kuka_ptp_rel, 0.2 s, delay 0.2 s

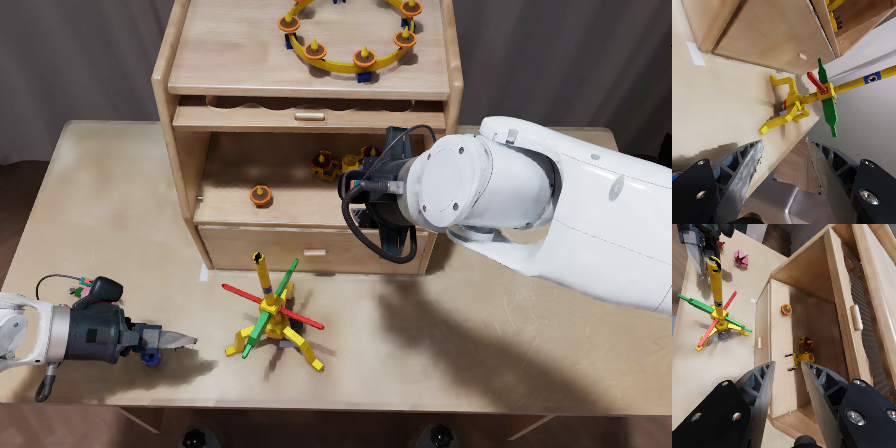R joints 34 -37 -32 -116 54 35 25, 475 -76 302, 47 41 -78, 87 -5 49, 31. L joints 27 -17 11 -89 -98 31 -43, 353 185 97, 11 -86 -51, -32 -51 80, 55. Camera 94 -45 861, 52 -1 -85, -1 -100 0

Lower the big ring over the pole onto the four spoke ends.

R: PTP_REL {A1 1.69, A2 0.56, A3 -0.96, A4 2.16, A5 -4.51, A6 -4.58, A7 2.23}
R: GRIP(32.1)
L: PTP_REL {A1 -0.02, A2 2.51, A3 0.05, A4 -3.31, A5 1.96, A6 -1.97, A7 3.92}
L: GRIP(55.2)
